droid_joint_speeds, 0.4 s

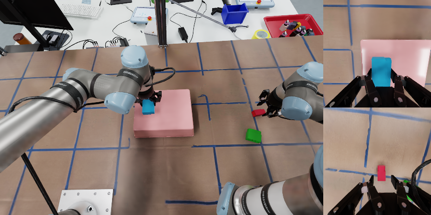R joints 59 -77 120 -134 -90 50, 481 -509 57, 0 0 -100, -99 -15 0, 56. L joints -109 -104 -101 -64 90 -19, 490 70 156, 0 0 -100, 1 -100 0, 56. Camera 173 -25 802, 41 5 -91, -1 -100 -5

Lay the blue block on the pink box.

[0.00, 0.13, 0.04, -0.17, 0.00, 0.00, 0.35, 0.00, -0.05, -0.06, 0.11, 0.00, 0.00, 0.82]
